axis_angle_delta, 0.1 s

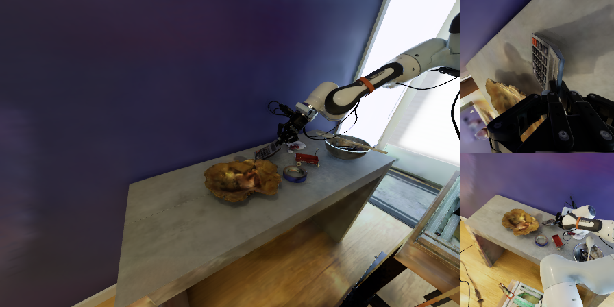R 595 205 78, 16 65 -74, -46 -61 -64, 11. Camera 135 744 445, 74 -42 -53, -51 -86 -3

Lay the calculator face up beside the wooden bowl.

position: 0.0 -1.0 -3.1; rotation: 0.43 -0.81 -0.41 1.0; gripper: 2.8
